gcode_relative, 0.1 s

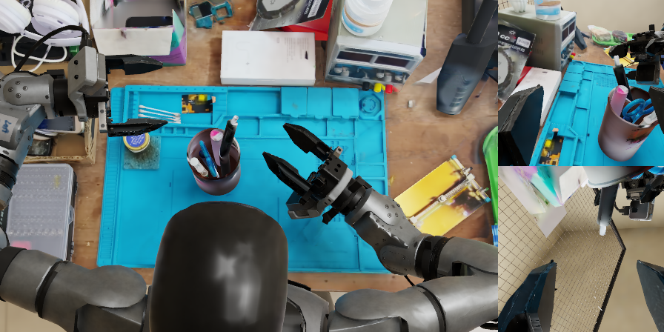R 249 -36 149, 53 83 18, -79 40 47, 60. L 293 135 189, 19 -97 -16, -98 -20 7, 80. Camera 0 -13 955, 26 2 -97, 8 -100 0

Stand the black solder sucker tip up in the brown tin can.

T1 G91 G1 X2.4 Y-4.4 Z0.0 A-0.1 B0.0 C-0.3 S79.8
T2 G91 G1 X0.0 Y0.0 Z0.0 A0.0 B0.0 C0.0 S79.8
